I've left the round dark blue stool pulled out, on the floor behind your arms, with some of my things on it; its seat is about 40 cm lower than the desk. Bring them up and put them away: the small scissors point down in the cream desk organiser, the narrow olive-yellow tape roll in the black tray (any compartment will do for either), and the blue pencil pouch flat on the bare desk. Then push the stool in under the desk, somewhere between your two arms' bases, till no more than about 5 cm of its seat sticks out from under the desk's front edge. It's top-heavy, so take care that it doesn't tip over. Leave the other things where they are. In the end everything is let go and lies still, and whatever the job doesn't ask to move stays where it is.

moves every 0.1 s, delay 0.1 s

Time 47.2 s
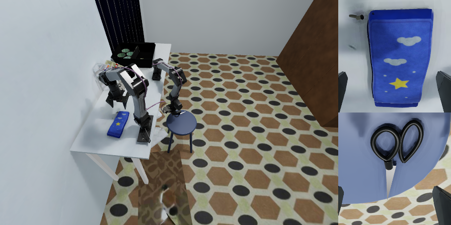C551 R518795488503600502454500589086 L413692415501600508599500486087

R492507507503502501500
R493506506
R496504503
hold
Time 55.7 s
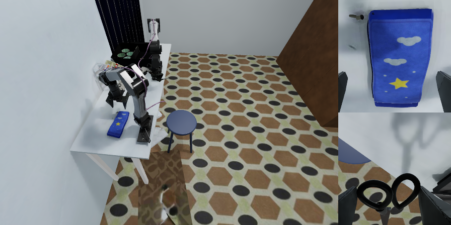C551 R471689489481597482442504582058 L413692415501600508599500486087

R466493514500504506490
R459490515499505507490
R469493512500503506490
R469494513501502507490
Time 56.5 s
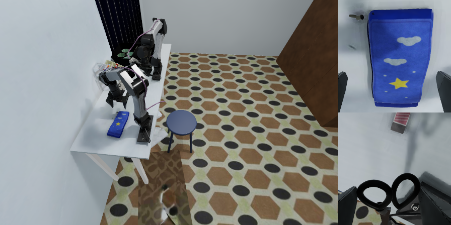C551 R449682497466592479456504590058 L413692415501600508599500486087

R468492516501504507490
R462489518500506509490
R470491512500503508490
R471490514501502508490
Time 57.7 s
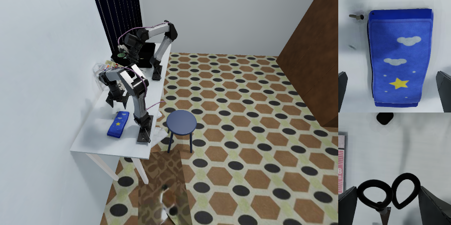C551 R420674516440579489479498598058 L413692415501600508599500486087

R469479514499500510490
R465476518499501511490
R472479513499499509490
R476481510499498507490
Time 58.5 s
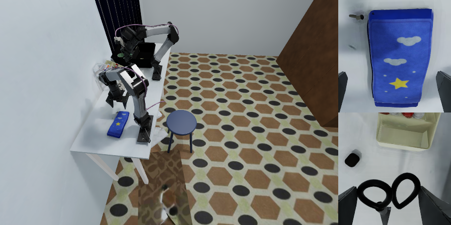C551 R406666527427568493485495599058 L413692415501600508599500486087

R485487502499497504490
R485487501499497504490
R485487501499498504490
R485486501499498505490
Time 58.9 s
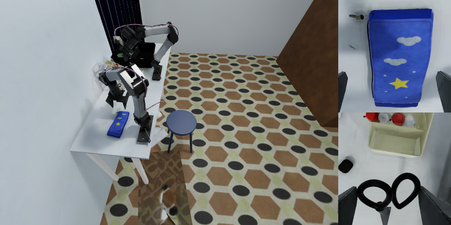C551 R404666529426567493485494599058 L413692415501600508599500486087

R485486502499499504490
R487487501499499503490
R489489499499498503490
R490489497499498503490
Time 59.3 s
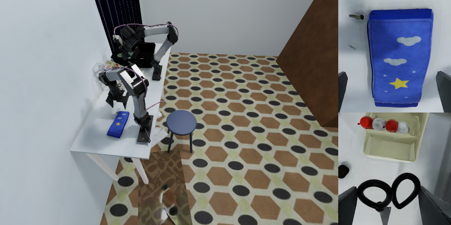C551 R402665531425566493486494599058 L413692415501600508599500486087

R491490497498498503490
R492490497498498502490
R492490497498498502490
R493492497
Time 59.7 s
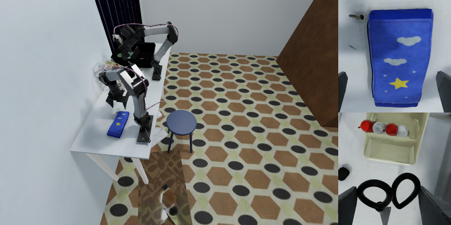C551 R401664530424565492485494599058 L413692415501600508599500486087

R496495498
R498498499
hold
hold
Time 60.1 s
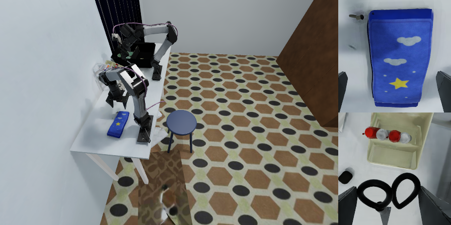C551 R400663530424564490484495599058 L413692415501600508599500486087

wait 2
R492495503500502505490
R484490506500503509490
R476485510500505514490
R473486513500507515490
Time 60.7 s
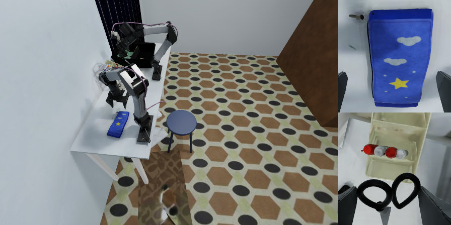C551 R394656531416553491487494599058 L413692415501600508599500486087

R472488514500507516490
R473494516500507514490
R475500517499507513490
R476502517498507513490
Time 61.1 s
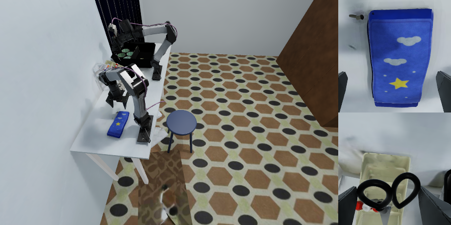C551 R381644535404526496494493600058 L413692415501600508599500486087

R482515511498506508490
R486528507497504504490
R492541504497503498490
R496547504497503495490
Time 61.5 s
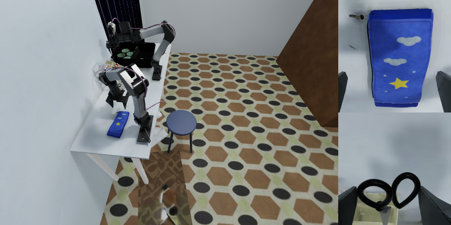C551 R374643537401511499498493600058 L413692415501600508599500486087

R501554503498502494490
R504558503498502494490
R507564503498502493490
R509565502498502493490
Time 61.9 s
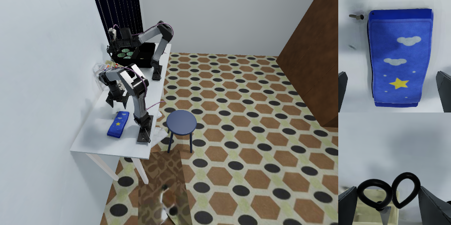C551 R372655538401511499499493600058 L413692415501600508599500486087

R510560502498502493490
R510555502498502493490
R510547503498502494490
R510543503498502494490
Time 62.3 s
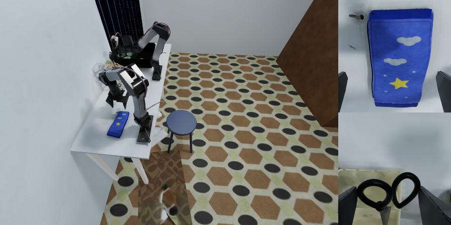C551 R373667538401511500499493600058 L413692415501600508599500486087

R510534502498502494490
R510527501498501494490
R509520501498501495490
R509518501498501496490
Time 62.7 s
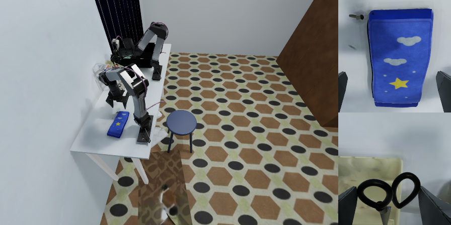C551 R373671539401513500499494600058 L413692415501600508599500486087

R509518500498501495514
R509519500498501495511
R507515500498501496509
R504510500499501497500
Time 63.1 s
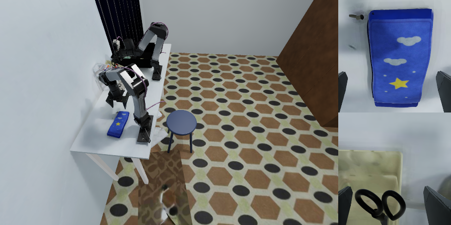C551 R375674539401515500500495600069 L413692415501600508599500486087

R502505500
R501503500
R501503500
hold
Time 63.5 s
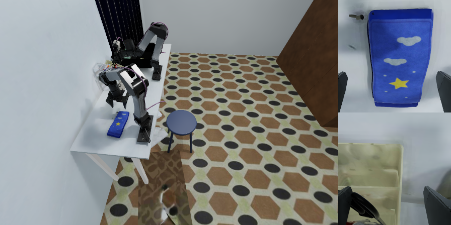C551 R376675539401516501500495600069 L413692415501600508599500486087

R503493501
R504483501
R516462500
R523444499501500503500
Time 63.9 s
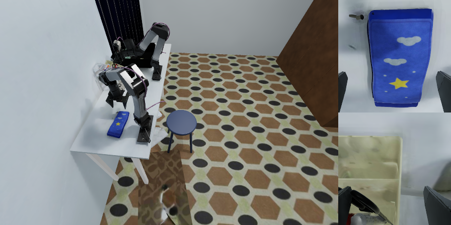C551 R380676539403523501501496600069 L413692415501600508599500486087

R515445499501499508500
R500449500501499512500
R495471500501499507500
R495482499501499504500
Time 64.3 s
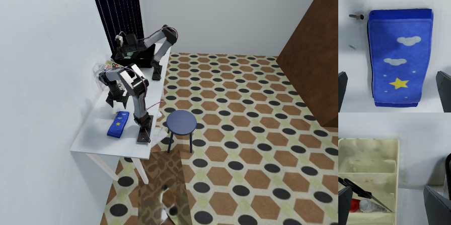C551 R384667539402521502501496600069 L413692415501600508599500486087

R495480499501499505500
R495480499501499505500
R496483499501499505500
R497488499501499503500
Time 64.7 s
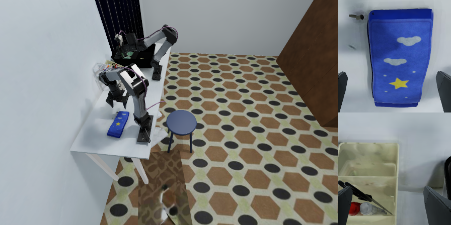C551 R383664539402519502501496600069 L413692415501600508599500486087

R499493499
R499494499
R500498499
hold
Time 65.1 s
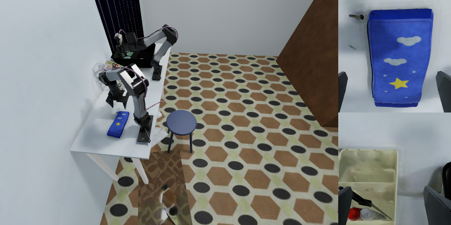C551 R383662539402517502501495600069 L413692415501600508599500486087

hold
R506503486502496499519
R512507473504493497519
R511509475504493496511
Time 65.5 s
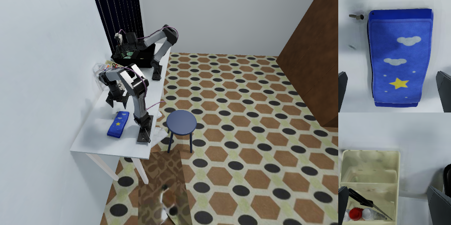C551 R384661535401517497496494600086 L413692415501600508599500486087

R514515476505493495500
R517521473506493493500
R521523465507490492500
R518524475506493492500
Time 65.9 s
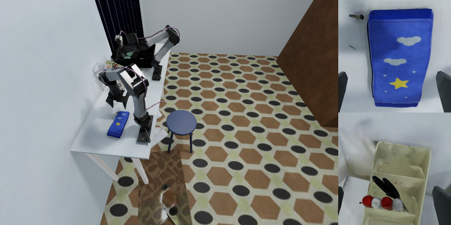C551 R389661524403520486484489598087 L413692415501600508599500486087

R519526478507494492500
R522528475508492492500
R525529470509490492500
R519527481507493493500
